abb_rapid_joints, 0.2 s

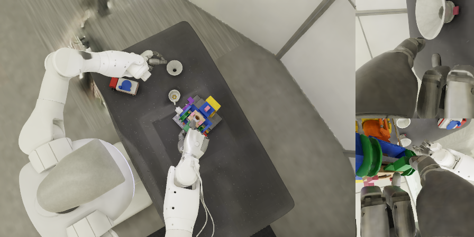R joints 137 -34 -48 110 -50 -17 -11, 476 0 309, 13 47 -87, -95 -20 -25, 27, tips -48 -79 195, -44 -112 194, -23 -77 97, -4 -81 91, 15 -88 82. L joints 99 -51 -48 75 32 -34 -10, 574 395 69, 69 -44 -57, -6 75 -66, 25, tips -43 81 196, -42 115 196, -21 75 100, -1 76 94, 18 83 84. Camera 385 -87 1322, 8 14 -99, 87 -50 0
T_ROB_R: MoveAbsJ [137.2,-34.5,-48.4,109.8,-50.4,-17.1,-11.5], vmax, fine, tool0;
T_ROB_R: g_MoveTo 27.1;
T_ROB_R: Set_thumb [-48.3,-79.3,195.1];
T_ROB_R: Set_index [-44.3,-112.0,194.0];
T_ROB_R: Set_middle [-23.1,-77.4,96.7];
T_ROB_R: Set_ring [-3.6,-80.5,90.8];
T_ROB_R: Set_little [15.5,-87.7,82.0];
T_ROB_L: MoveAbsJ [99.3,-51.2,-47.5,75.2,32.1,-34.2,-9.6], vmax, fine, tool0;
T_ROB_L: g_MoveTo 24.8;
T_ROB_L: Set_thumb [-43.2,80.7,196.2];
T_ROB_L: Set_index [-42.1,114.5,195.8];
T_ROB_L: Set_middle [-20.6,75.4,100.5];
T_ROB_L: Set_ring [-1.0,76.1,94.2];
T_ROB_L: Set_little [18.2,82.8,84.5];

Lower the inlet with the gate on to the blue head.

T_ROB_R: MoveAbsJ [136.8,-34.0,-48.3,109.2,-50.5,-17.4,-11.3], vmax, fine, tool0;
T_ROB_R: g_MoveTo 28.6;
T_ROB_L: g_MoveTo 24.6;
T_ROB_L: Set_index [-42.2,114.6,195.9];
